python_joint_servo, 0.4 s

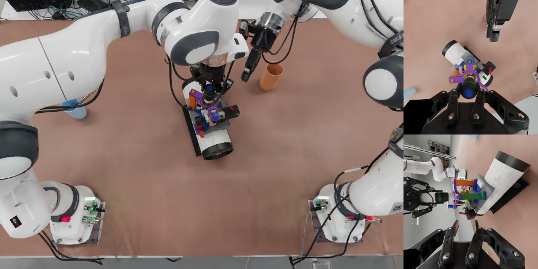R joints 12 32 12 -87 41 77 -42, 416 -146 287, -78 43 -46, 41 -23 -89, 44. L joints -56 15 -5 -89 1 103 -30, 327 -13 345, -1 3 -100, -49 -87 -2, 40. Camera -87 14 1038, 35 0 -94, -1 -100 0
right.servo_j([0.204, 0.550, 0.206, -1.518, 0.721, 1.343, -0.727])
right.gripper.move(0.044)
left.servo_j([-0.978, 0.268, -0.080, -1.558, 0.015, 1.795, -0.524])
left.gripper.move(0.040)

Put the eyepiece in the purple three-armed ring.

left.servo_j([-0.978, 0.259, -0.079, -1.614, 0.014, 1.856, -0.522])
left.gripper.move(0.000)
